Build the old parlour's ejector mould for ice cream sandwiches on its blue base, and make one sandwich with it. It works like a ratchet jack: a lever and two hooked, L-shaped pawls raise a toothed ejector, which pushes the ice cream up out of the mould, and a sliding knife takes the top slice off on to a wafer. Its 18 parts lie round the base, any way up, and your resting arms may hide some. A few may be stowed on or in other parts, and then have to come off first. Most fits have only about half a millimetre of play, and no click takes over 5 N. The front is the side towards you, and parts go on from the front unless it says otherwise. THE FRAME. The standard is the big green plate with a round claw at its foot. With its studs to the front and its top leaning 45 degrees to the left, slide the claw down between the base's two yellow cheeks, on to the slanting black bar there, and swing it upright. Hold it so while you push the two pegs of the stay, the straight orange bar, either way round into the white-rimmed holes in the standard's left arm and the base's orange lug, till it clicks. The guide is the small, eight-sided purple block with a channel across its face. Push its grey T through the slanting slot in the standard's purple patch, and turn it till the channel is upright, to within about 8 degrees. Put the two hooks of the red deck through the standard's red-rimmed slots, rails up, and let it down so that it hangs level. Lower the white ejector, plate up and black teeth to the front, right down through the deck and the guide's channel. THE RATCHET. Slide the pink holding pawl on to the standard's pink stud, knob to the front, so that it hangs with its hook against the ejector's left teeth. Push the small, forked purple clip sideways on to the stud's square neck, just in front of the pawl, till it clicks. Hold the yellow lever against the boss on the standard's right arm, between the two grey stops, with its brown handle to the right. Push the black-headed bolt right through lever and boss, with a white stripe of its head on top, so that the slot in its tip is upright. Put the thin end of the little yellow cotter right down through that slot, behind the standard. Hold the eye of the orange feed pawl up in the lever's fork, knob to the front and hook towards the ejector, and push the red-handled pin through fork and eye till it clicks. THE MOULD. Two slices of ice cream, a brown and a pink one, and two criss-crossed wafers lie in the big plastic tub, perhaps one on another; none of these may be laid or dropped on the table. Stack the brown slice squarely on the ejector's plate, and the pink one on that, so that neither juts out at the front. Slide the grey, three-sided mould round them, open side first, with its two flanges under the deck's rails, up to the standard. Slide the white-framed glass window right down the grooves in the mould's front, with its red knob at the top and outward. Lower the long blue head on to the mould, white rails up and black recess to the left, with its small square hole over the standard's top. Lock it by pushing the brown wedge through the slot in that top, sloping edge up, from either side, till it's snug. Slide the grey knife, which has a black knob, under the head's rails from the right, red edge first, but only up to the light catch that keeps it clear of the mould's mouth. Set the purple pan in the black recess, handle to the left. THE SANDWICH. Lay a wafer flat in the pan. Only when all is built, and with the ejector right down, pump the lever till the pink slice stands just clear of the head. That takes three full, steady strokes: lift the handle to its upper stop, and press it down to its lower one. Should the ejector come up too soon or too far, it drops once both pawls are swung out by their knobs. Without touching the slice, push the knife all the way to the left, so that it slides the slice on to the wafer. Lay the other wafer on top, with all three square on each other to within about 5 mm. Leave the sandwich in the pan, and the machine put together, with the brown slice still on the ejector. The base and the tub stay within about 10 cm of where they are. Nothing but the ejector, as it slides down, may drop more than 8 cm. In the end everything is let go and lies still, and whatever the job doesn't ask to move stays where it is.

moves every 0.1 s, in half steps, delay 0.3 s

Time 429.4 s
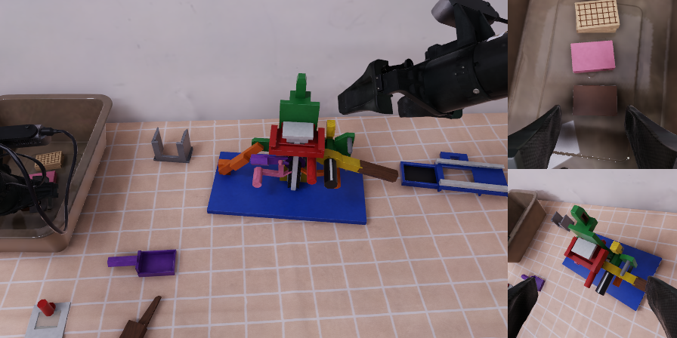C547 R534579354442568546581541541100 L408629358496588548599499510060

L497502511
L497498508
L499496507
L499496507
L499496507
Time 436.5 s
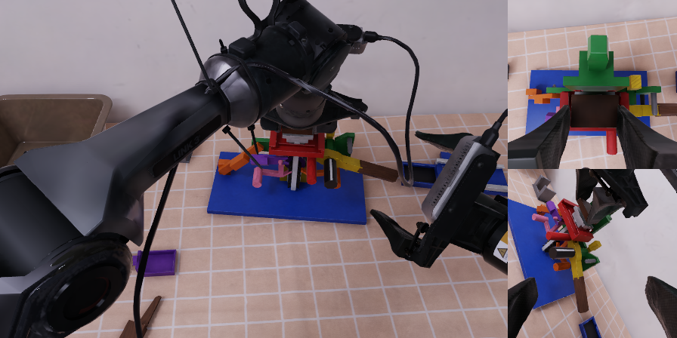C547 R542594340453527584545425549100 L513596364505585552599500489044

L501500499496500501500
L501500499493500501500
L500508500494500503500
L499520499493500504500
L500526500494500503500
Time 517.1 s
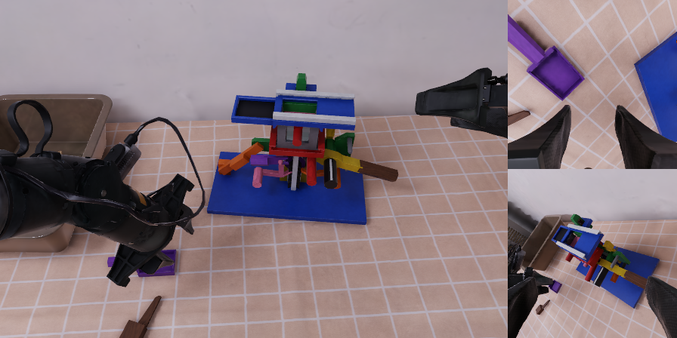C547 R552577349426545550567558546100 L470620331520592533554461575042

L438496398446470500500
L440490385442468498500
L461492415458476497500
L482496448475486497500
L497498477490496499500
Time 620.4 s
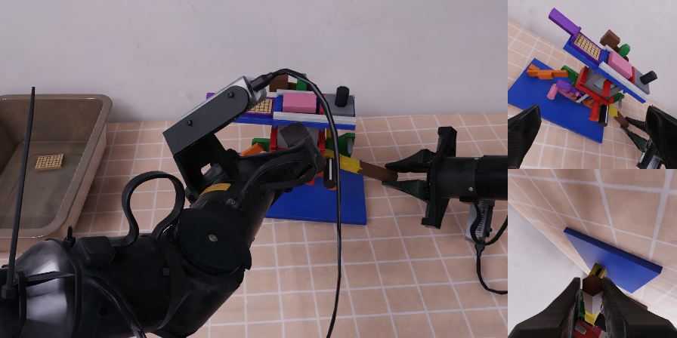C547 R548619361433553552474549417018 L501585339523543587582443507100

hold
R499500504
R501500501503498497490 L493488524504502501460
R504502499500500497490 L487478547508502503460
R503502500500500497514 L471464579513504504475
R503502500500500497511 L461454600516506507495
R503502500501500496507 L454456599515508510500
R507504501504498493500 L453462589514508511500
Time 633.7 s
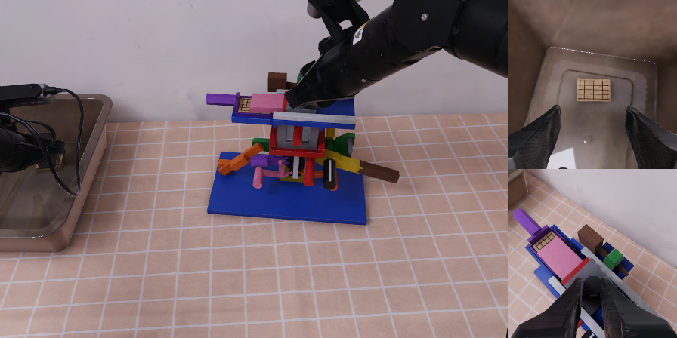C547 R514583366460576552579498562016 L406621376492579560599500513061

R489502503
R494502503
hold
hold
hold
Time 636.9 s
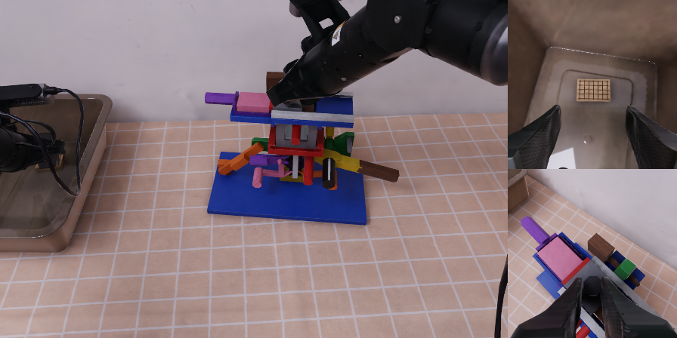C547 R510583367462576553579498561016 L406621376492579560599500513061

R493500499
R493500499
R493500499
R500500500 L499512510
R508502503500502497490 L497524520
R507502501500502497514 L496534533
R507502501499502499511 L494536542
R507502501500500500507 L495528544
R517504503 L497522540
R523500500 L498508530
R525498494 L501498521
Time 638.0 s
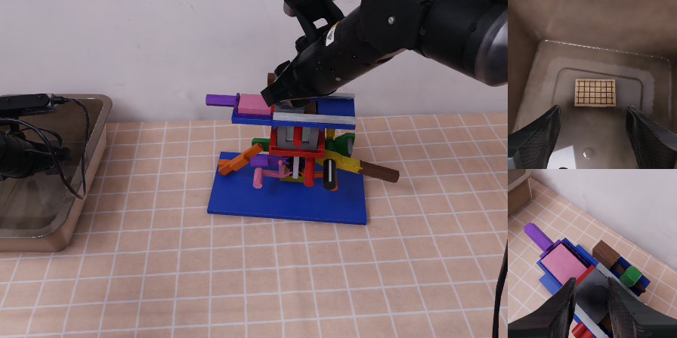C547 R508583367461575553579498561026 L406629379492581558599500513061

R537482478494502497500 L504492516
R553466462492504500500 L504492513
R575468448486506508500 L504492513
R591476444479508515500 L504492513
R608498441474514528500 L503492509503502500479
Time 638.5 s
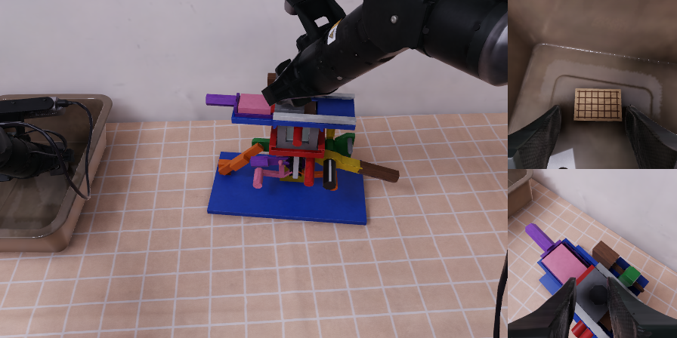C547 R509581366461575553579497562026 L405632382492581559599500514061

R616512438471518537500 L503494506503502500479
R619510436474524548540 L503496503501502501491
R618500437480530556540
R578492457488522542540
R540492475496510524540
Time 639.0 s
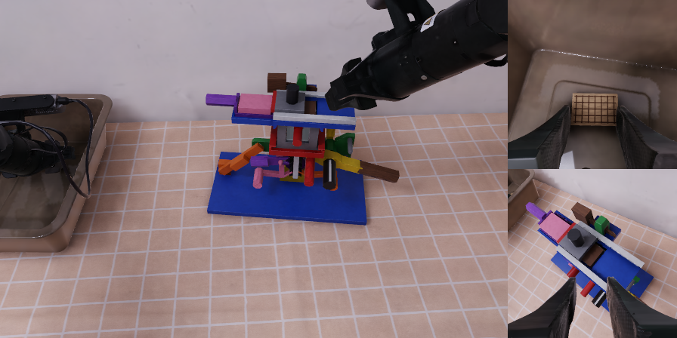C547 R527578355452574546582520553033 L405631383492580560599500513043

R513494485499502507528
R506498486499498501511
R507500487
R507502487
R507502487
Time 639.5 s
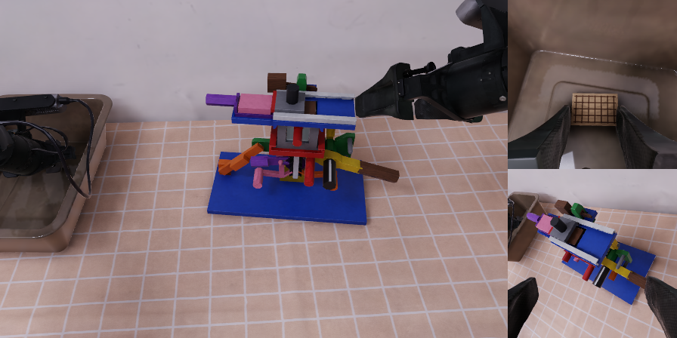C547 R538577350443566549582540542099 L405631383492580560599500513043

R504500493
R503500497
hold
hold
hold
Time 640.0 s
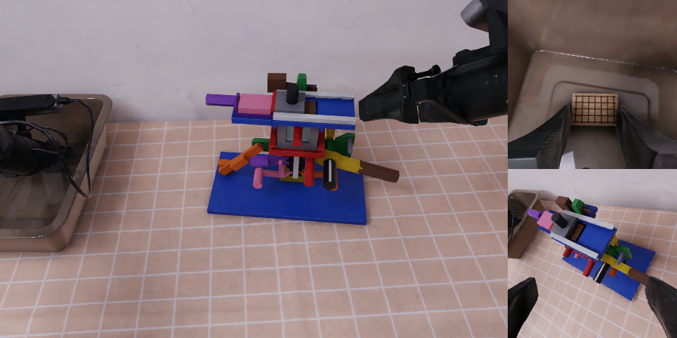C547 R539577349442566548581540542100 L405631383492580560599500513043

hold
L500488500
L500476500
L508448503
L516424504501502499500
L534408512503506497500
L548406517506508497500
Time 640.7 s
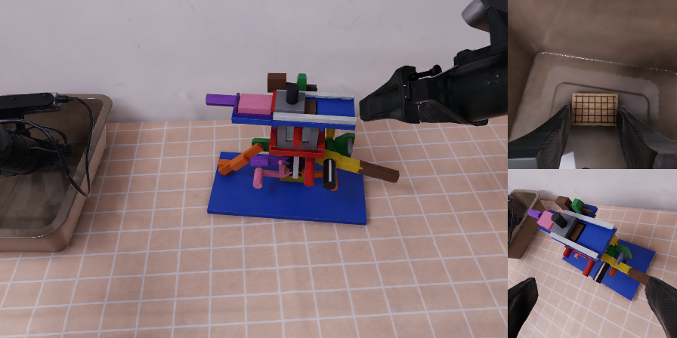C547 R539577349442566548581541542100 L405629383491579560599501513043

L562416517506510497500
L572426516507510499500
L573440512504510499500
L576448509501510499500
L583456505499512499500
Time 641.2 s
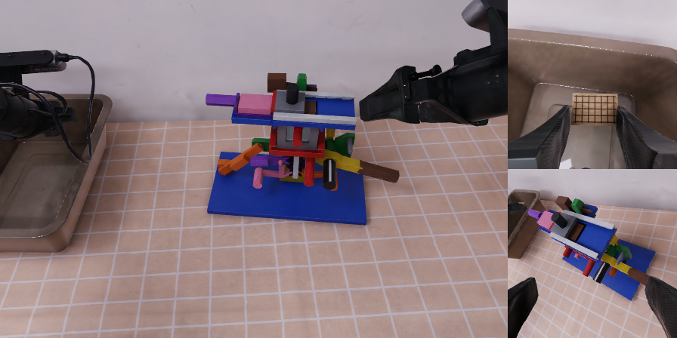C547 R539577349442566548581541542100 L412612387494576564600499509043

L589460502497512497500
L605460495494512497500
L617456491494514497500
L632450482494514500500
L639444475494514500500
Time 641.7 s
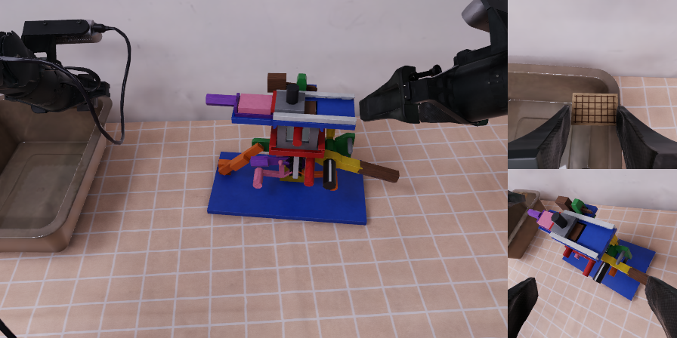C547 R539577349442566548581541542100 L430602390500575566600498501043

L635442468497512500500
L625442464497508500500
L605448464497506500500
L588452464
L572458465
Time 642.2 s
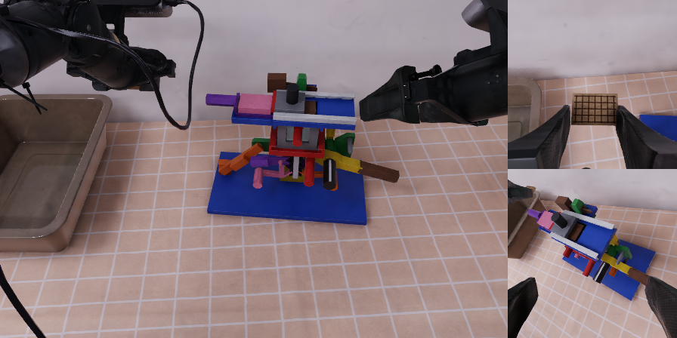C547 R539577349442566548581541542100 L458591387508576564600498491043

L561462465499500501500
L557462466
L555462465501500501500
L560460461
L562460455
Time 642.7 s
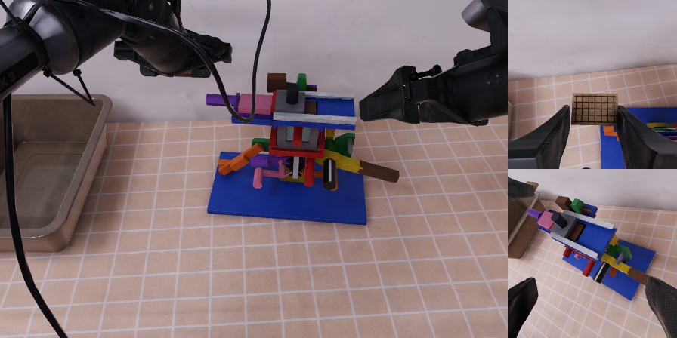C547 R539577349442566548581541542100 L477582380510576564599498488043

L563470452
L563482449497496503500
L553504456496496504500
L543522463494494506500
L526542478494496506500
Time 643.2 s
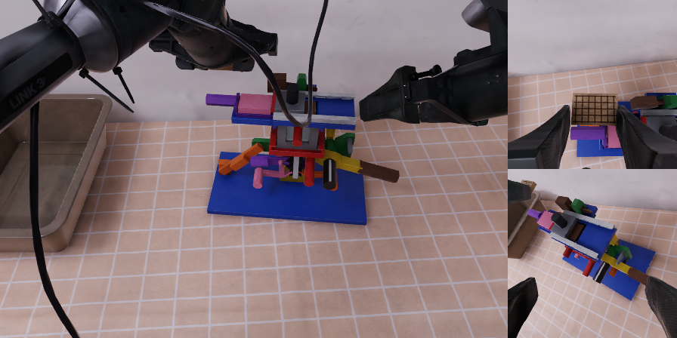C547 R539577349442566548581541542100 L491575372510575565599498487043

L511556489494496506500
L501548496494496506500
L500530500
L497516503
L497510500
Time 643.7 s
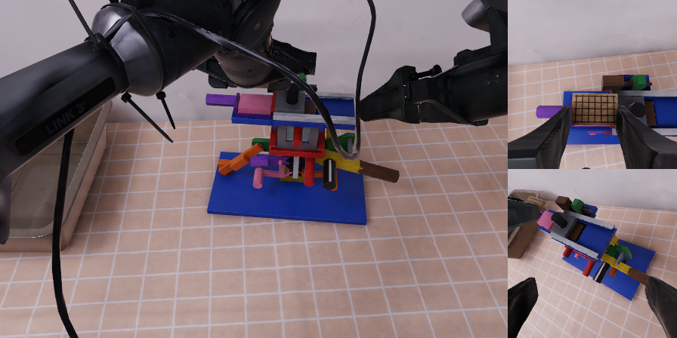C547 R539577349442566548581541542100 L499578366508576564599500489043

L497510500
L497510500
L497510500
L500508500
L500506500
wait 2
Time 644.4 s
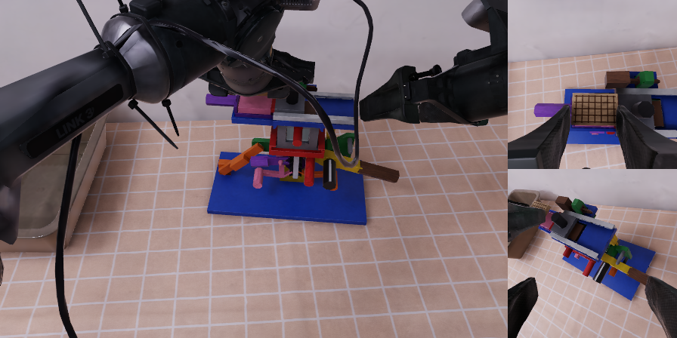C547 R539577349442566548581541542100 L499581366506577563599501490043

hold
L500504500
L500506500
L500510500
L500510500
L500510500
L500508500
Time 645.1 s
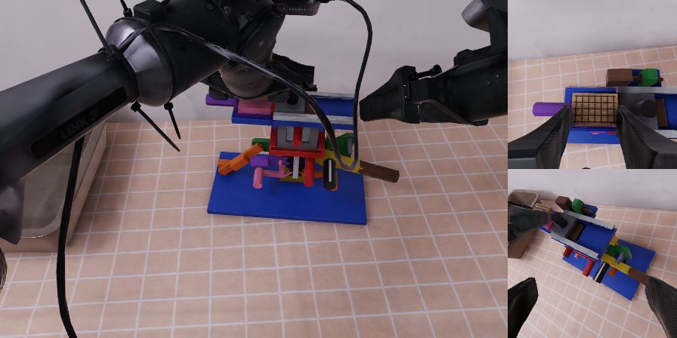C547 R539577349442566548581541542100 L498582366506578563599501490043

L500504500
hold
L500496500
L500494500
L500492500
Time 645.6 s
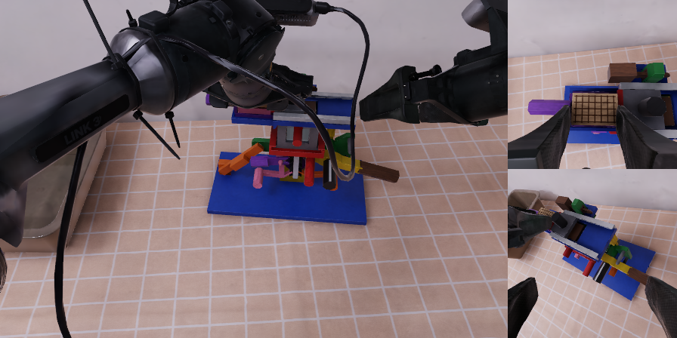C547 R539577349442566548581541542100 L498585366505578563599502490043

L500492500
L500494500
L500494500
L500496500
hold
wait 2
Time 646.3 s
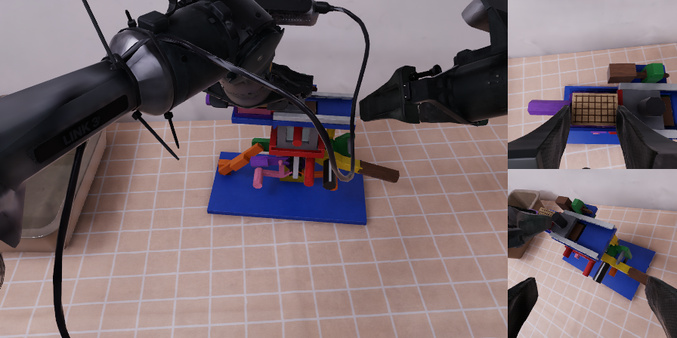C547 R539577349442566548581541542100 L498585366506578563599501490043

hold
L500500500500500500508
L500500500500500500508
hold
hold
hold
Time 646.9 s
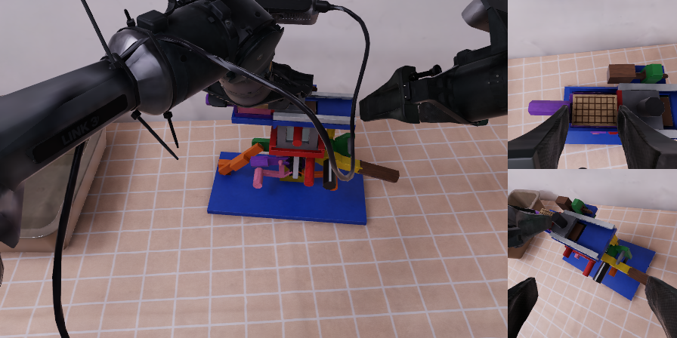C547 R539577349442566548581541542100 L498584366506577563599501490048

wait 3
L500488500
L500476500
L499450499
L497430497
L497450494
L499480493
L500506494494500503500
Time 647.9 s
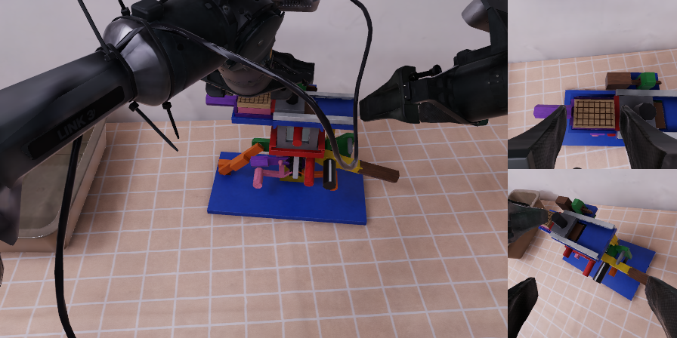C547 R539577349442566548581541542100 L499579367506576564599500490050

L500510494
L500510497
L501508499
L501506499
hold
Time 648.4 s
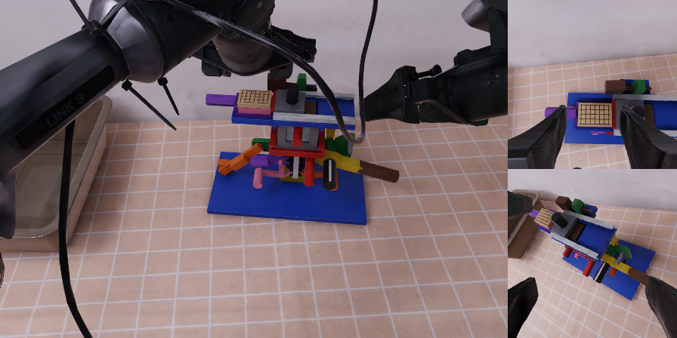C547 R539577349442566548581541542100 L498573366506576564599501490050

hold
hold
L506500509499500496517
L513502518497500491517
L528504534494502483508
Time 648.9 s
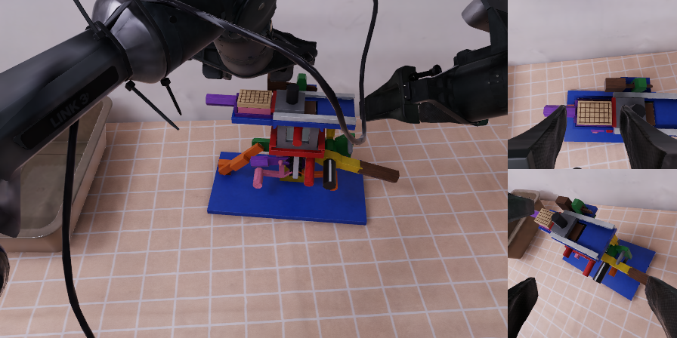C547 R539577349442566548581541542100 L498574366506577563600501490050

L532506547493502476500
L534512551492502474500
L532514547493502476500
L521512530494500483500
L514516520496500490500
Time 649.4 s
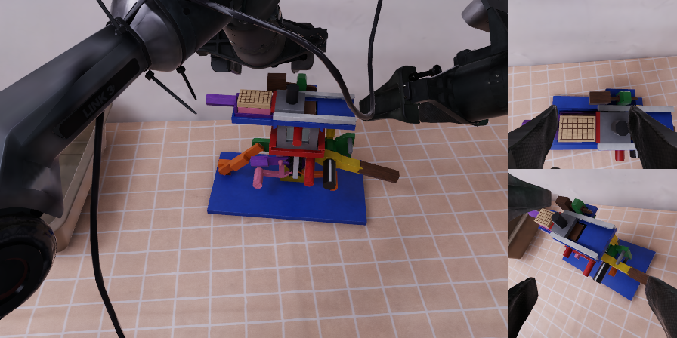C547 R539577349442566548581541542100 L504575372514578561599491489067

L511518514497500491500
L508516511499500493500
L504516510
L504516510
L501518510
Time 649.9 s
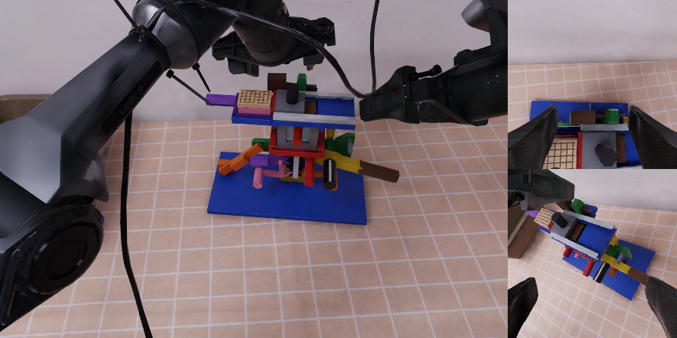C547 R539577349442566548581541542100 L509579376522579558597481489067

L500512508
L501510507
L501510504
L501508504
L501500504
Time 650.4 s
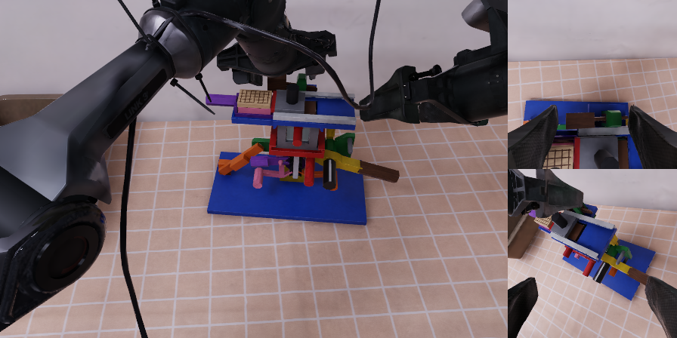C547 R539577349442566548581541542100 L510584377523579557597480488067

L501490504
L500490503
L500490503
L500490503
L499492501
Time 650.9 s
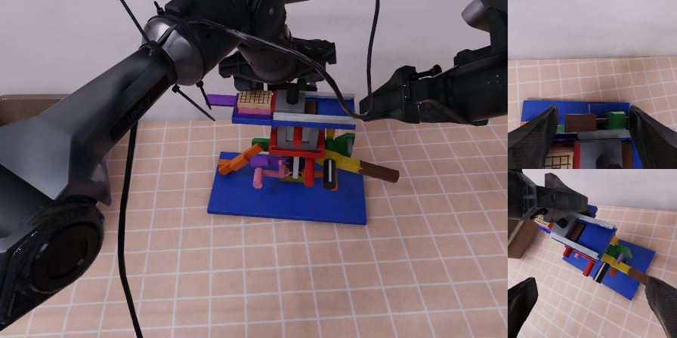C547 R539577349442566548581541542100 L510586377523579557597480488067

L499492501
L499494501
hold
hold
hold
hold
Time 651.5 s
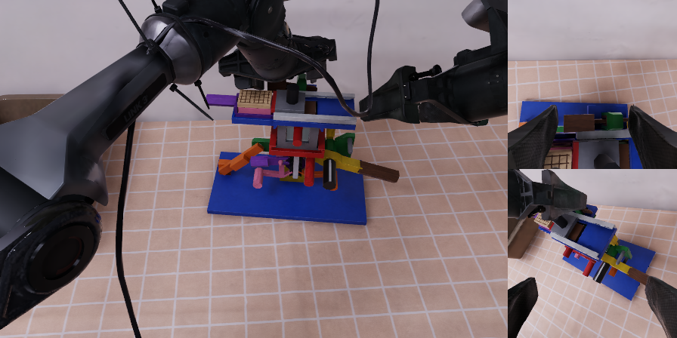C547 R539577349442566548581541542100 L510585378524578557597478489067

L500500500500500500490
L500500500500500500490
L500500500500500500495
hold
hold
hold
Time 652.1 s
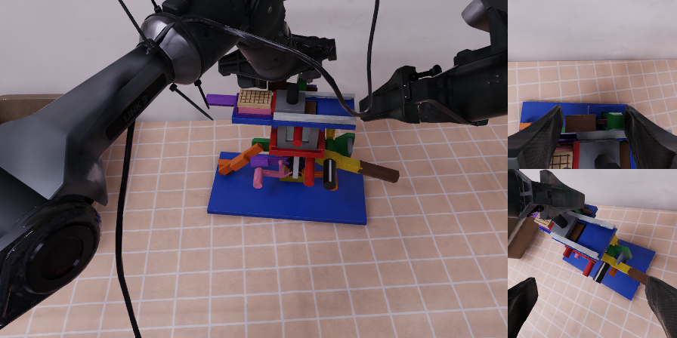C547 R539577349442566548581541542100 L510585378524578558597479489058

hold
hold
hold
hold
hold
L500500500500500500492
L500500500500500500492
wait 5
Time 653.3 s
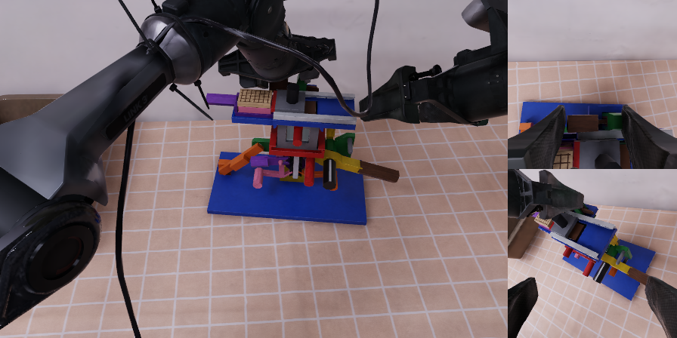C547 R539577349442566548581541542100 L510585378524578558597479489053

hold
hold
hold
L500500500500500500515
L500500500500500500515
L500500500500500500508
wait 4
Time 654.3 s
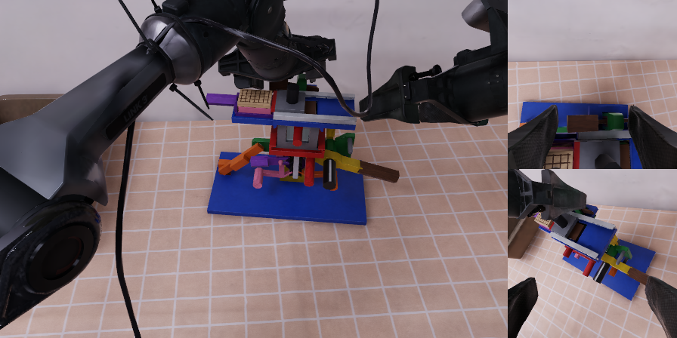C547 R539577349442566548581541542100 L510585378524578558597479489067

hold
L500496500
L501490499
L493472493
L483456486
L469444469
L458434457
L451446445
L448466436
L455482440
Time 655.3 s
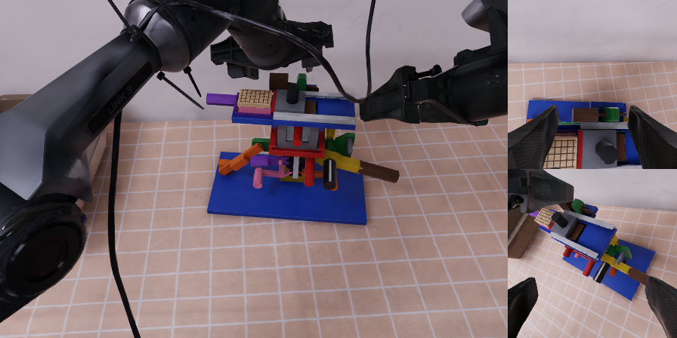C547 R539577349442566548581541542100 L507578375524577559597478489067

L464490449
L472494457
L478498466
L482500473
L485500479
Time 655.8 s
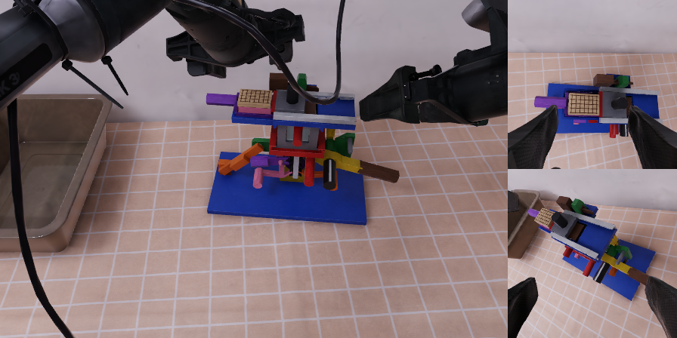C547 R539577349442566548581541542100 L498570363523578558597479489067

L487500484
L489500486
L490500487
L489500489
L489500489
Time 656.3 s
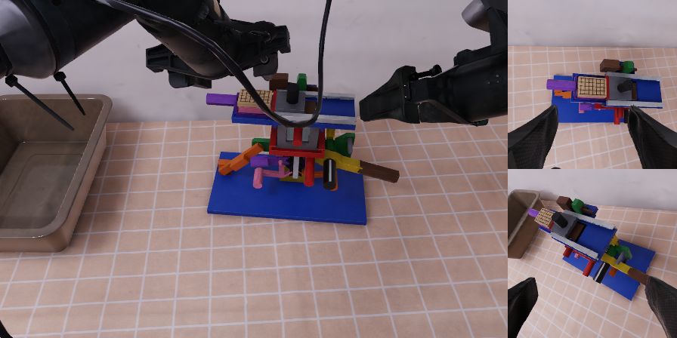C547 R539577349442566548581541542100 L494569357524578558597479489067

L493502493
L497502497
hold
hold
hold
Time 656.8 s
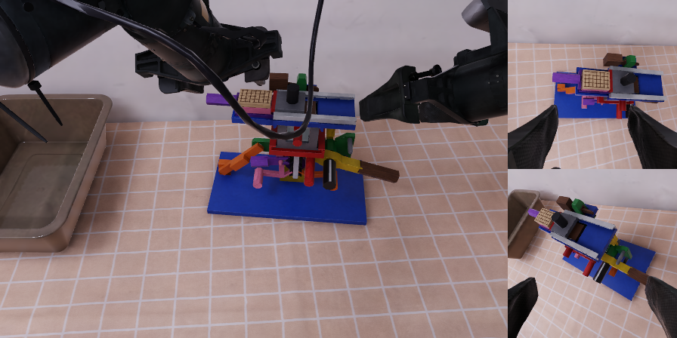C547 R539577349442566548581541542100 L492569354524578558597479489067

hold
hold
hold
hold
hold
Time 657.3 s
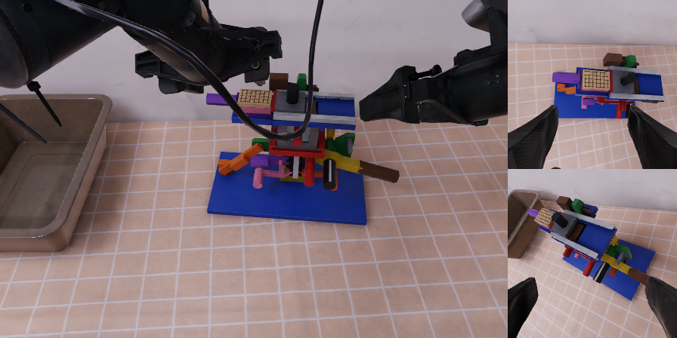C547 R539577349442566548581541542100 L492569354524578558597479489067

hold
hold
hold
hold
hold
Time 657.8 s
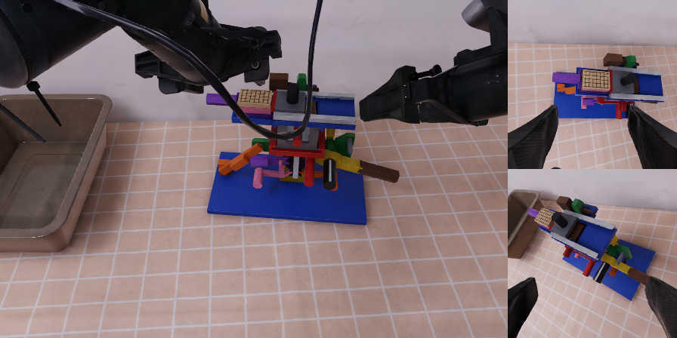C547 R539577349442566548581541542100 L492569354524578558597478489067

done
